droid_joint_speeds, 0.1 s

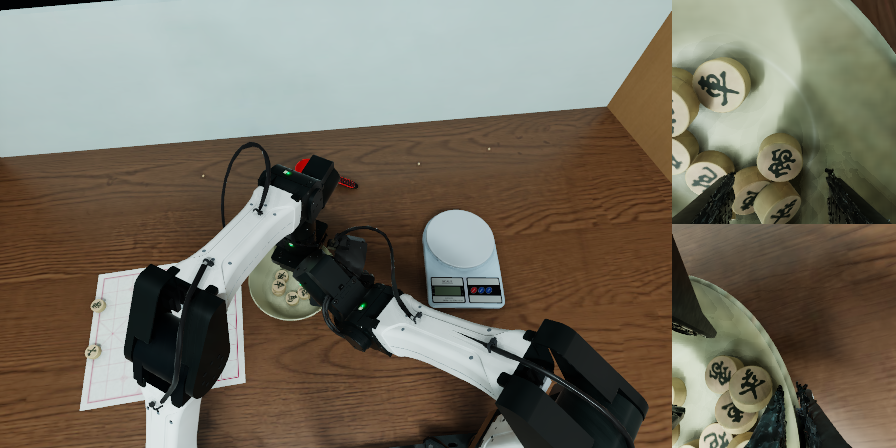R joints 46 92 50 -12 24 50, 322 -28 101, 66 9 -74, -14 -96 -24, 8. L joints -33 123 105 -72 -2 -93, 357 32 96, 1 4 -100, 87 -49 -1, 37. Camera 23 -15 813, 50 -3 -87, -10 -99 -2

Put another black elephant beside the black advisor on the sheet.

[0.00, 0.00, 0.00, 0.00, 0.00, 0.00, 1.00, 0.00, 0.02, -0.11, 0.12, 0.00, 0.00, 0.61]
